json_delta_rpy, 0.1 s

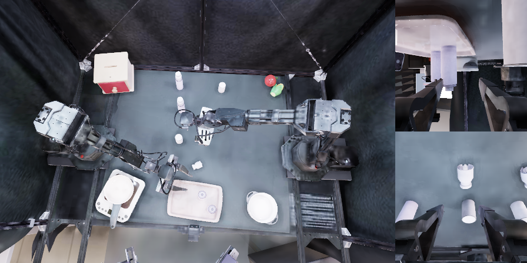R 71 5 88, 3 37 -93, -100 4 -1, 50. L -136 33 73, -29 -87 -39, 95 -32 2, 50. Camera -235 -12 1015, 32 1 -95, 5 -100 0

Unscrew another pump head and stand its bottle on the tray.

{"right": {"position": {"x": 4.0, "y": 2.1, "z": 2.2}, "rotation": {"roll": 2.0, "pitch": -0.4, "yaw": -0.8}, "grip": 0.99}, "left": {"position": {"x": 11.5, "y": 4.6, "z": 0.6}, "rotation": {"roll": 0.3, "pitch": 0.1, "yaw": 1.2}, "grip": 0.99}}
